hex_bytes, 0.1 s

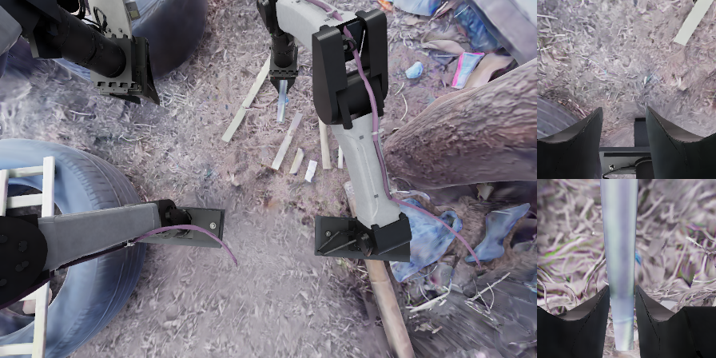R 22 589 388, 5 100 6, 100 -4 -9, 23. L -281 388 243, 2 96 28, 100 0 -7, 41. Camera 639, -4 99 16, 100 4 0

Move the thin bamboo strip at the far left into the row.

7FD7FF8067FD7F17FFFFF800800800800800800877
